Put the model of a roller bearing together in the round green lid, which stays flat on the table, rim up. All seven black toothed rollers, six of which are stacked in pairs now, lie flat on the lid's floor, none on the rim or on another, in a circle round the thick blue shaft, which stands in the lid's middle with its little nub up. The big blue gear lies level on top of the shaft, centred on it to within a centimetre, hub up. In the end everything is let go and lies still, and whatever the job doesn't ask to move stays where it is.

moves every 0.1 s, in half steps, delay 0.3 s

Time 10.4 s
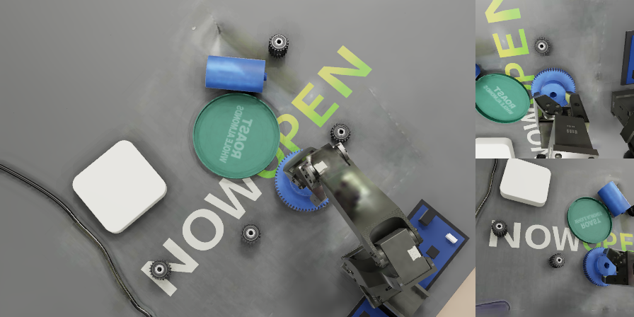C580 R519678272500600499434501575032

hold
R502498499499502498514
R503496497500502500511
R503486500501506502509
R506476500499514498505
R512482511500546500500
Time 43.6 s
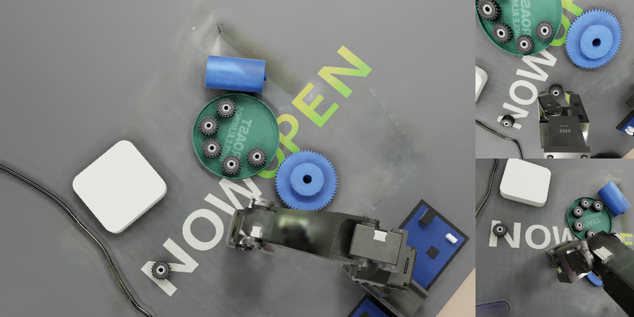C580 R504680259500600500403500523023

R498470501500502500495
R496478501501502504495
R496494501501502504495
R498498501501500502505
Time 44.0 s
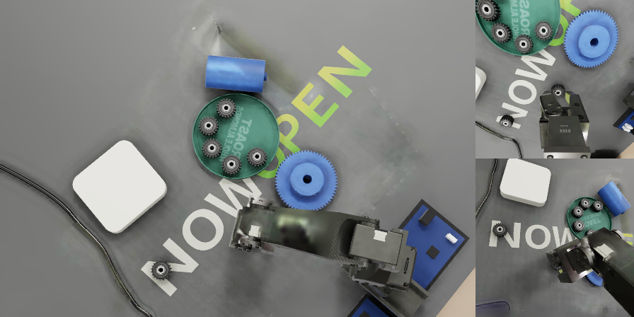C580 R504678259503600499403503523019

hold
R500482503500504500490
R504464505499508498490
R501438526501526504490
R503418546501546504490
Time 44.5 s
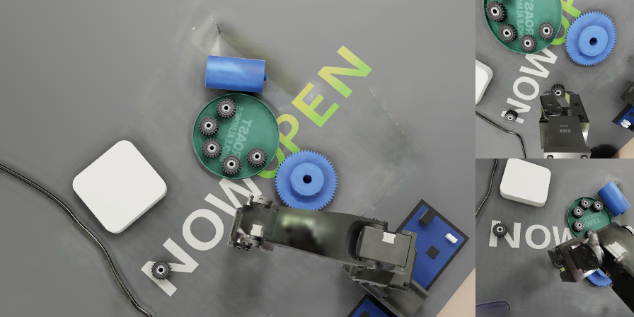C580 R504676259502600500403502523019

R502440570502562506490
R505470588504572505490
R510522584500564500490
R507558581503552503490
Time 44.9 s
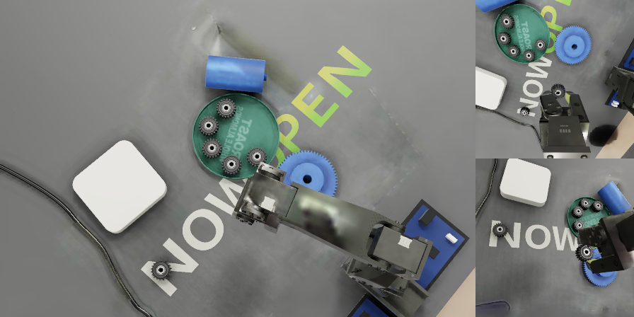C580 R505663266502600499411502545019

R509572547496530495490
R506568519499514498490
R505548506497508497490
R506532500495504497490
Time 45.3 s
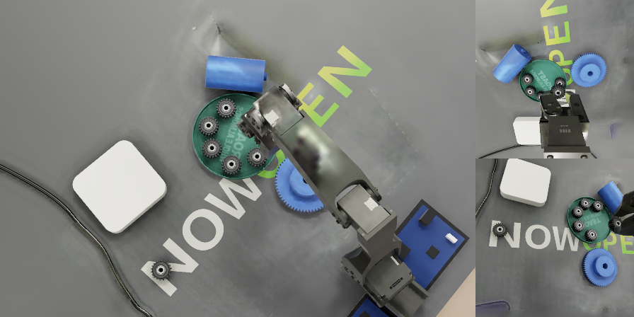C580 R507668283499600501437499577019

R503520503
R504516499
R503510500
R503508500
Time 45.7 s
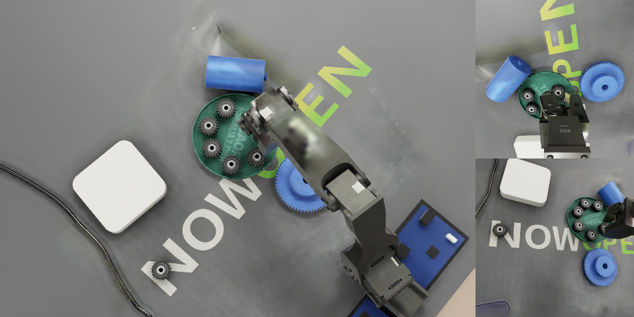C580 R507677284499600501439499579019

R503506500
R503504500
R501502502
R503502503
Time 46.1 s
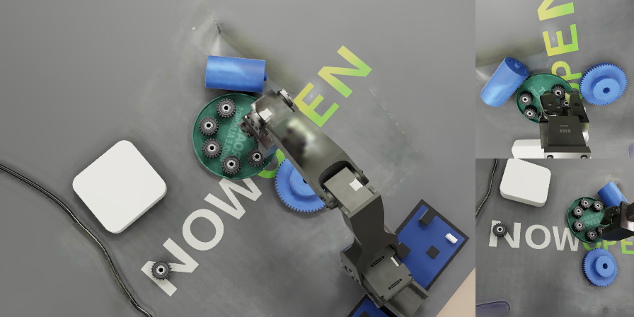C580 R507679284499600501439499579019

R503504500
hold
hold
R503496500500500500523
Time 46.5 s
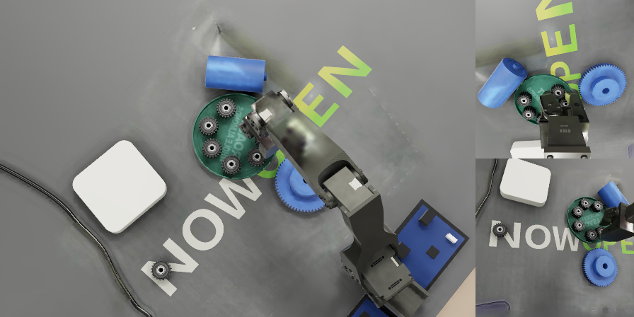C580 R507679284500600500439500579019

R504492499500500500523
R496482495501492502519
R489476491501482502509
R479480479503452503500
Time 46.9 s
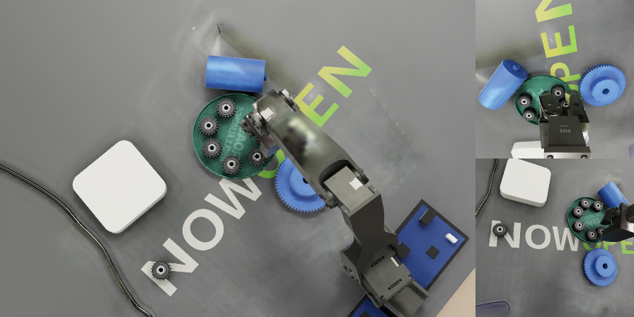C580 R507679284500600500440500580026

R471488464501424502500
R467494459504412502500
R463496458505404503500
R460498458505404503500
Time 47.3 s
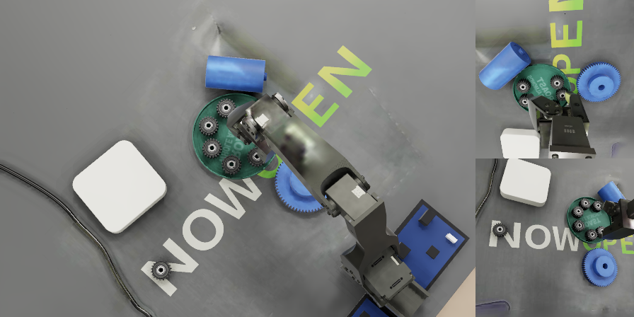C580 R505676281500600500423500563040

R459500459507404505500
R460500458505404503500
R463500455504406502500
R462500456504406502500
